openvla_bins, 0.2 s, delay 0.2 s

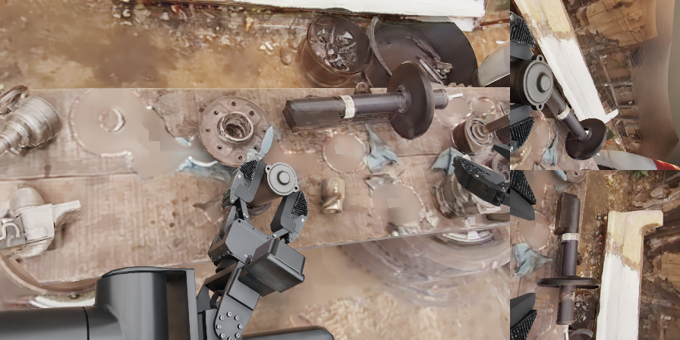R 354 -34 671, -44 -53 73, 90 -23 37, 82. L 33 12 622, 34 -72 60, 80 56 22, 48. Camera 713, 27 -37 -89

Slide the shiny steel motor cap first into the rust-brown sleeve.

128 128 128 128 128 128 255 126 127 129 124 135 123 19
